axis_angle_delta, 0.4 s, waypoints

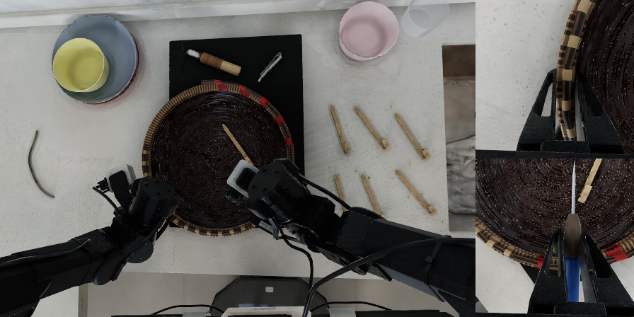R 279 -12 121, 30 40 -87, 80 -60 0, 13. L 281 222 48, 43 17 -88, 36 -93 -1, 14. Camera 297 -26 706, 6 9 -99, -6 -99 -10

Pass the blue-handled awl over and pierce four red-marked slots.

right position: 0.0 0.0 0.0; gripper: 0.0
left position: -1.0 -0.6 0.0; rotation: -0.02 0.01 1.00 3.4; gripper: 0.0
